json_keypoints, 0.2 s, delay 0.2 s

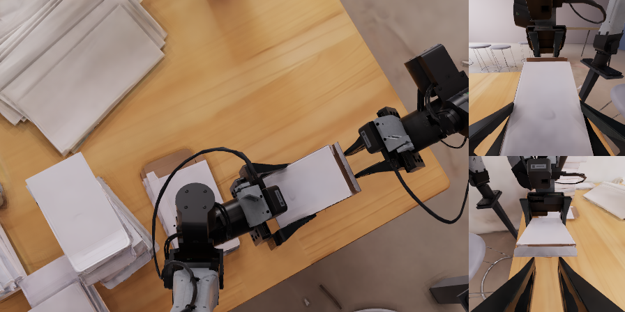R 303 -161 108, 10 87 -48, 99 -12 -2, 35. L 315 -59 81, -12 -98 -17, -99 12 2, 86. Camera 206 120 1264, 17 -11 -98, -52 -86 0
{"right": {"points": [291.4, -265.3, 165.5, 275.6, -157.2, 108.7, 330.3, -163.9, 107.6]}, "left": {"points": [330.1, 58.1, 101.8, 262.5, -52.6, 82.2, 367.9, -65.7, 80.3]}}

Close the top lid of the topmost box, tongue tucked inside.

{"right": {"points": [288.7, -253.8, 166.7, 273.3, -141.2, 119.5, 327.6, -147.5, 118.3]}, "left": {"points": [330.1, 58.1, 101.8, 264.0, -52.8, 82.1, 366.3, -65.5, 80.3]}}
